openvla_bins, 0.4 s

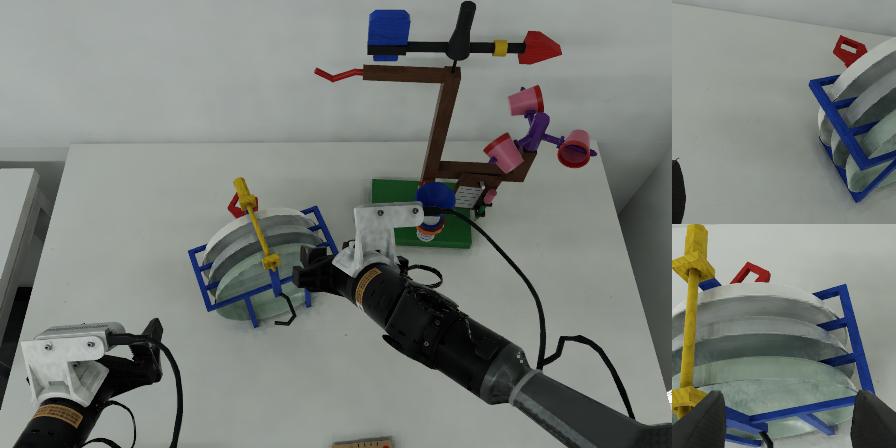R -11 40 768, -42 -25 87, 91 -5 42, 51. L -262 132 720, 10 -52 85, 98 -9 -17, 88. Camera 912, 0 -50 -87

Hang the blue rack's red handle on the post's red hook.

86 114 139 143 134 122 147 118 143 122 142 113 135 255
